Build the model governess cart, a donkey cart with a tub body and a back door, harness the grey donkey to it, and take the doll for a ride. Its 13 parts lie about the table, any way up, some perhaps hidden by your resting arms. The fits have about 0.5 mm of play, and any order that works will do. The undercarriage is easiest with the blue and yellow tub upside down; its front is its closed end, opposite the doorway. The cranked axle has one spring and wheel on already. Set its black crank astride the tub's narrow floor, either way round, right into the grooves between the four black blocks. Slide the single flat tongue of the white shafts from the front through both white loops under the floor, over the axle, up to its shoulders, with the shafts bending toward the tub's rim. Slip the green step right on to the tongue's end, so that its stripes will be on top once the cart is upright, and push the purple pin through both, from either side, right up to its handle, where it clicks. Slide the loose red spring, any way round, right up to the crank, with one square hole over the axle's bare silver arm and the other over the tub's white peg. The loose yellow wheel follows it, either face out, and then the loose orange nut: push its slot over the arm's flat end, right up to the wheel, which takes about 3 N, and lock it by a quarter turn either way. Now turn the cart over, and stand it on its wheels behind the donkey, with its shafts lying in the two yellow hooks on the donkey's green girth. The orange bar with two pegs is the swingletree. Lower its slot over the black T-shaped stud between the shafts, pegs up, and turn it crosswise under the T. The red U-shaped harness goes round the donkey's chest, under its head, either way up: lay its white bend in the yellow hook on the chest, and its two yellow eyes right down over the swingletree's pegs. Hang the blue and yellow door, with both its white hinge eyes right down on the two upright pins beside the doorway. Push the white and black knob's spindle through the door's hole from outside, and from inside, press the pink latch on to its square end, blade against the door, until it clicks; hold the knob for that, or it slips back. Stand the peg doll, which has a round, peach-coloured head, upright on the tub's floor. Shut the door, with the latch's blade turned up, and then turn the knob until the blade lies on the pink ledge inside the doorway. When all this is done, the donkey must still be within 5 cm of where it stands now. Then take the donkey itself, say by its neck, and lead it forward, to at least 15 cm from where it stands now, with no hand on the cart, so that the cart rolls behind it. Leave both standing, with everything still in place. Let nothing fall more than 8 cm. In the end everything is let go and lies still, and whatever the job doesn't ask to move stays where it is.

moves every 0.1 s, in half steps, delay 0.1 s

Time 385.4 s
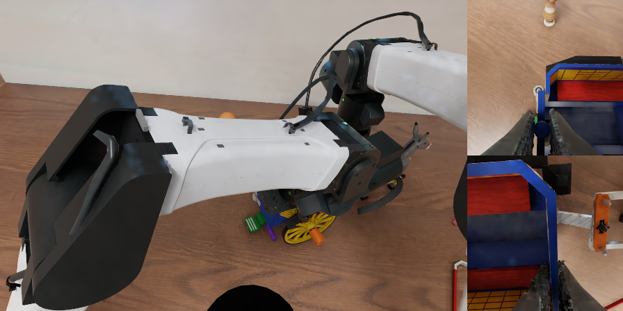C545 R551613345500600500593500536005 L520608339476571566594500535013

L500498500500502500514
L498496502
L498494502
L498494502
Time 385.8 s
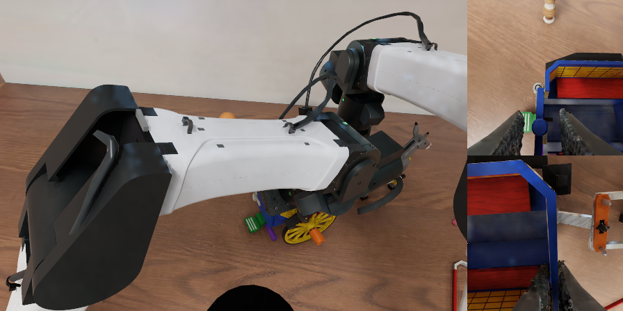C545 R551613345500600500593500536005 L520608339476572565594499535028

L498494502
L496496502
L499486494
L502476484
L504458459500498502500
L514440440498498498500
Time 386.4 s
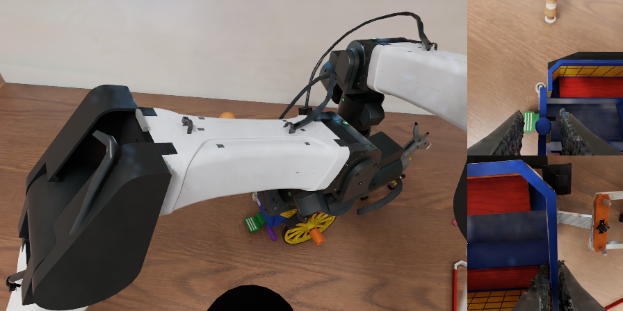C545 R551613345500600500593500536005 L519608338475572565594502534028

L485474427481490494500
L448516425465482493500
L415542410449474495506
L399548398441468498506
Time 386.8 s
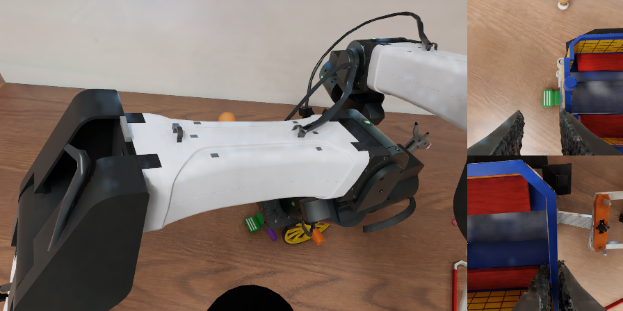C545 R551613345500600500593500536005 L515605326470577556593510535030

L396542388440462498506
L397536380440458498500
L404526387444454500500
L411516396450450501500
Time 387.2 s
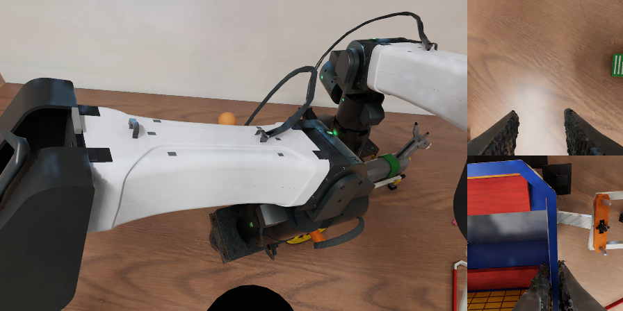C545 R551613345500600500593500536005 L498612310459588525585527544036

L430508441466450501500
L445506475480452502500
L461502536500456502500
L467498576515458507500
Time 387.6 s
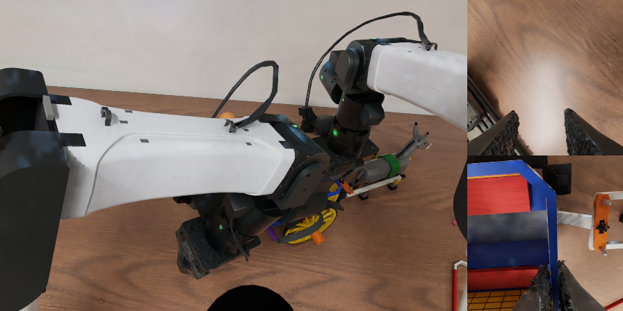C545 R551613345500600500593500536005 L487613304454589502574537557036

L467496610525460510500
L463498628534464515500
L447498634536466518500
L437496637536466520500
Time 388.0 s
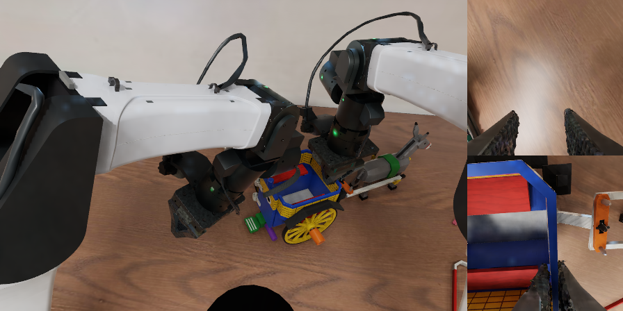C545 R551613345500600500593500536005 L482613321452588503559530575036

L425494636538466522500
L417494635539466524500
L406492628537466526500
L398492625537466526500
